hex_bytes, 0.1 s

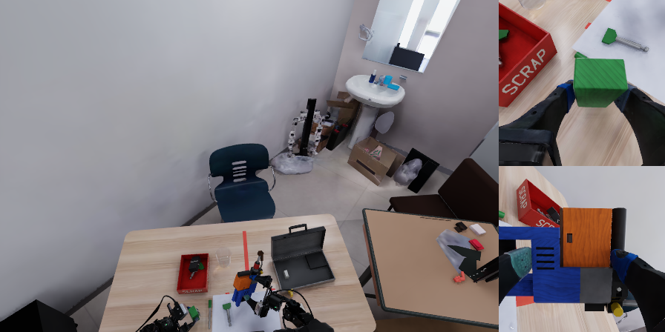R -17 1112 377, -89 2 46, 27 -79 55, 83. L -244 1180 290, 66 56 50, 61 -1 -80, 40. Camera 1256, -1 71 70, 100 1 0

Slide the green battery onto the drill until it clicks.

8008008008008008004EA89B8558147BF7667AAB80
